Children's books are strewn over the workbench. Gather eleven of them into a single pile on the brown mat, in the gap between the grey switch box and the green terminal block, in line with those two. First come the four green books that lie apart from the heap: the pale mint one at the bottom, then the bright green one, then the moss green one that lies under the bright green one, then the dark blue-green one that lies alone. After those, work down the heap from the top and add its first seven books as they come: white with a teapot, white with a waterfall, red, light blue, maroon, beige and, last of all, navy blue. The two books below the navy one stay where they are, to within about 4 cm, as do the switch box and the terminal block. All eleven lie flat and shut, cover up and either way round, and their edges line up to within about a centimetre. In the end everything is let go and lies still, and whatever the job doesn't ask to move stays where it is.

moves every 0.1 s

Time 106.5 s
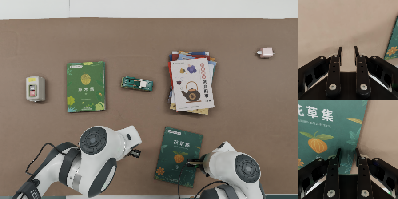C584 R549713206483597485598515491032e605575136 L479703219515596478595479475026e413577149

R480521501499501498500
R479523501e480502532
R476523502
R475521502498501498500e478502533
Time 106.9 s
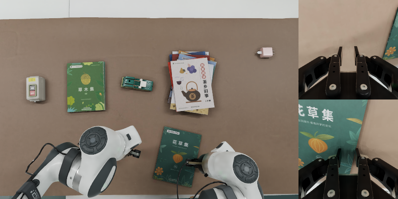C584 R548713207483597485598516491032e605575137 L479703219515596478595479475026e413577149

R472523502498501498500
R500500500500500500500
R500500500
R505500499
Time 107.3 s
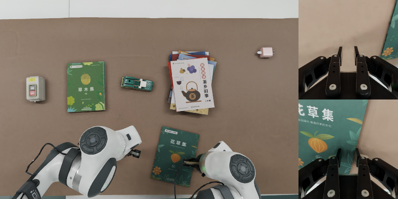C584 R546713207483597485598516492032e604575138 L479703219515596478595479475026e413577149

R505500499
R505500499
R502501499
R500503500
R498505500499501499500
R496507501
R493510501
R491512501498501498500
R489514502498501498500
R488511503498501498500
R485511503498501498500
R483513503498501498500
